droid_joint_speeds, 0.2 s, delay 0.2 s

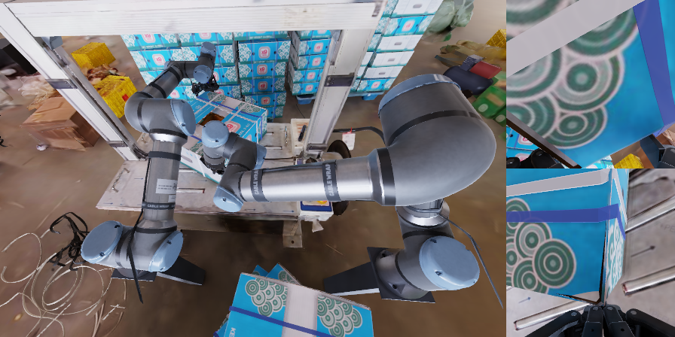R joints -11 -122 -85 -45 79 101, 327 222 133, 24 25 -94, -37 -87 -33, 0. L joints -92 -150 -34 -76 112 145, 901 405 138, 19 37 -91, -59 78 20, 88. Camera -115 3 757, 59 7 -80, 7 -100 -4

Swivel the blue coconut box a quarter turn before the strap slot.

[-0.02, 0.01, 0.02, -0.07, 0.05, -0.06, 1.00, 0.03, -0.04, 0.11, -0.13, -0.03, -0.03, 0.00]
